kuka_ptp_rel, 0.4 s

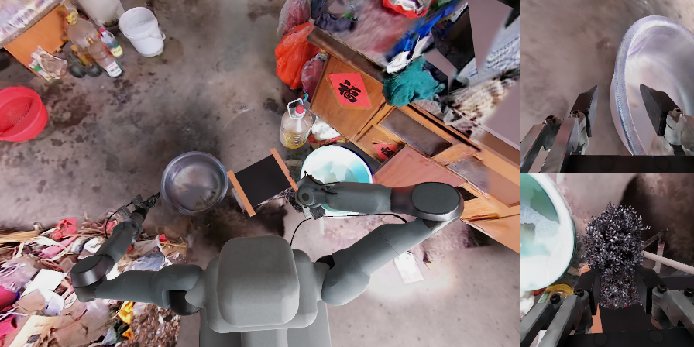R joints 70 41 -117 135 -32 29 -43, 311 -174 400, 15 7 -99, -43 90 0, 34. L joints 41 -16 46 -66 -116 -4 25, 444 542 152, 74 -19 -65, 20 -86 47, 45. Camera 58 -11 1569, 31 -1 -95, -6 -100 -1

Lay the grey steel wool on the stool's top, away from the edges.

R: PTP_REL {A1 -4.00, A2 10.13, A3 5.37, A4 -6.84, A5 6.44, A6 -2.51, A7 0.85}
R: GRIP(0.0)
L: GRIP(45.2)
